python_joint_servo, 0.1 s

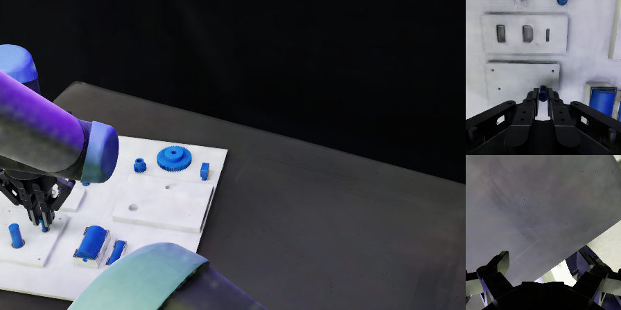R joints -204 -117 116 -89 -90 18, 328 -248 311, -1 1 -100, -67 -75 0, 85. L joints -173 -85 135 -140 -90 -3, 373 430 52, 1 0 -100, 16 -99 0, 11. Camera -317 -148 911, 71 26 -66, 34 -94 0
right.servo_j([-3.555, -2.035, 2.023, -1.545, -1.568, 0.312])
right.gripper.move(0.085)
left.servo_j([-3.019, -1.480, 2.355, -2.451, -1.568, -0.044])
left.gripper.move(0.011)

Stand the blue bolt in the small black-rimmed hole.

left.servo_j([-3.019, -1.469, 2.356, -2.459, -1.568, -0.044])
left.gripper.move(0.000)
